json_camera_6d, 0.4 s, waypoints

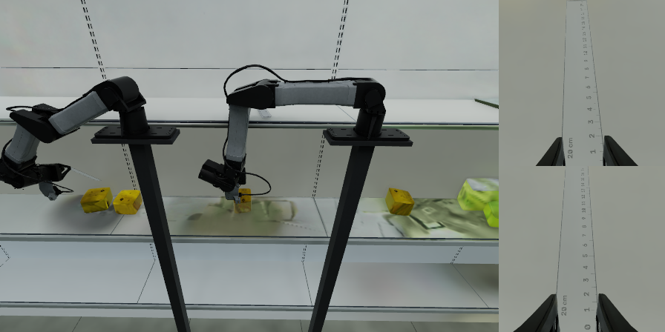R -57 21 997, 9 -21 97, -99 3 10, 27. L -767 12 1008, 10 -20 97, -99 4 12, 27. Camera 255, 0 -87 -50
{"right": {"position": [-0.057, 0.021, 0.997], "rotation": [0.046, 0.978, 0.204, -0.994, 0.025, 0.102], "gripper": 0.027}, "left": {"position": [-0.767, 0.012, 1.008], "rotation": [0.064, 0.980, 0.190, -0.992, 0.043, 0.115], "gripper": 0.027}}

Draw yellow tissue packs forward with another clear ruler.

{"right": {"position": [-0.051, 0.049, 1.005], "rotation": [0.060, 0.964, 0.260, -0.993, 0.031, 0.113], "gripper": 0.016}, "left": {"position": [-0.761, 0.020, 1.009], "rotation": [0.045, 0.978, 0.201, -0.994, 0.024, 0.107], "gripper": 0.015}}
